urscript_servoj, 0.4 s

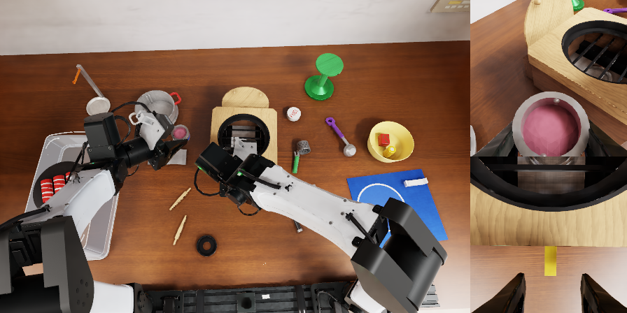R joints 49 105 72 -46 16 52, 280 -1 76, 33 -3 -94, -8 -100 0, 40. L joints 7 96 46 5 50 38, 390 156 125, 52 -73 -44, -81 -58 1, 44. Camera 67 26 796, 36 -1 -93, -4 -100 0
servoj([0.8487, 1.8278, 1.2504, -0.8008, 0.2790, 0.9084]) # right
rq_move(147) # right
servoj([0.1143, 1.6685, 0.8005, 0.0829, 0.8773, 0.6577]) # left
rq_move(138) # left

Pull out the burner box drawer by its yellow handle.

servoj([0.8371, 1.8523, 1.2276, -0.7704, 0.2759, 0.8986]) # right
rq_move(149) # right
rq_move(255) # left
